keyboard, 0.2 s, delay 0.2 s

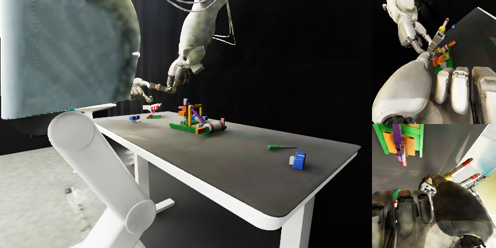R -63 26 928, -18 98 -5, 24 -1 -97, 11, tips -33 -86 197, -30 -102 197, -18 -75 101, 2 -78 93, 20 -85 82. L -175 28 955, 71 -4 -70, 1 100 -5, 33, tips -48 79 196, -47 121 197, -21 77 100, 0 79 94, 18 86 83. Camera 200, 0 19 98, 100 0 0

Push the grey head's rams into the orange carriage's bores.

R> a5 w4 i1 q2 l2 x11 L> z3
